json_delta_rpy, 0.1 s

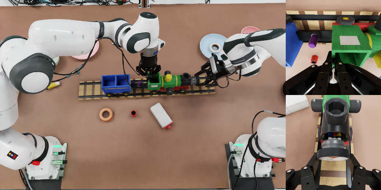R 361 -285 82, -5 64 -76, 100 7 0, 62. L 352 -10 120, -34 -2 -94, 5 -100 0, 7. Camera -94 16 1035, 36 1 -93, -1 -100 -1

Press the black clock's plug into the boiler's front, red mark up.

{"right": {"position": {"x": -0.2, "y": -0.7, "z": -0.3}, "grip": 0.25}, "left": {"grip": 0.00}}
